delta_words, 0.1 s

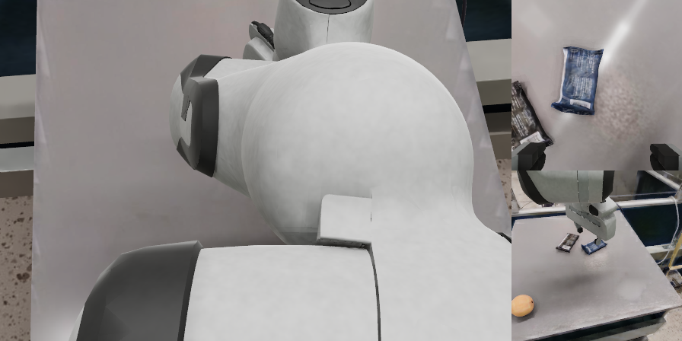R 58 796 399, -1 100 0, 62 1 -79, 78. Camera 908, 0 91 41, 100 0 0

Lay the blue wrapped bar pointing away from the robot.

R right 2 down 30 away 23 cw 5
